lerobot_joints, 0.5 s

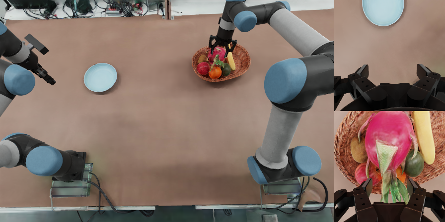R joints -169 -60 79 -93 -82 25, 571 -250 158, -30 8 -95, -28 -96 1, 60. L joints -203 -117 116 -90 -90 17, 333 530 341, 3 0 -100, -64 -77 -2, 85. Camera -101 4 1053, 36 3 -93, 0 -100 -3
{"right_j1.pos": -169.4, "right_j2.pos": -59.6, "right_j3.pos": 79.2, "right_j4.pos": -93.2, "right_j5.pos": -82.1, "right_j6.pos": 25.5, "right_grip.pos": 71, "left_j1.pos": -203.3, "left_j2.pos": -117.0, "left_j3.pos": 115.9, "left_j4.pos": -90.1, "left_j5.pos": -89.5, "left_j6.pos": 16.6, "left_grip.pos": 100}

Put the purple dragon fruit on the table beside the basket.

{"right_j1.pos": -169.1, "right_j2.pos": -59.2, "right_j3.pos": 82.1, "right_j4.pos": -96.4, "right_j5.pos": -82.0, "right_j6.pos": 25.8, "right_grip.pos": 71, "left_j1.pos": -203.3, "left_j2.pos": -117.0, "left_j3.pos": 115.9, "left_j4.pos": -90.1, "left_j5.pos": -89.5, "left_j6.pos": 16.6, "left_grip.pos": 100}
